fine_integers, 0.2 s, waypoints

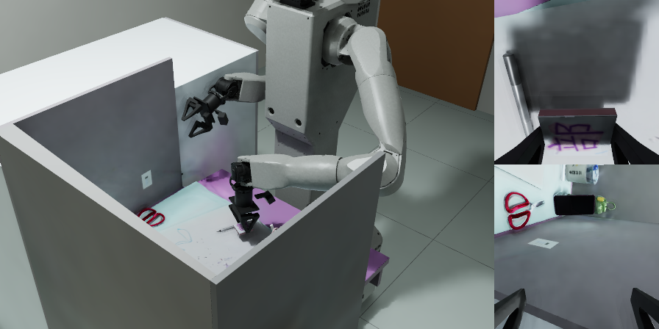R 362 -244 271, 93 2 -38, 37 4 93, 89. L 427 81 49, 6 6 -100, 39 92 8, 53. Camera 1501 1095 1305, -60 -56 -56, -68 73 0
36227,-24408,27065,14437,15269,9969,8888,42675,8117,4897,6275,30313,1165,5316

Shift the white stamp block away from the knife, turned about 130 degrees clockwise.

36228,-24397,27068,14439,15268,9978,8888,44225,10390,5063,8267,29602,771,4231
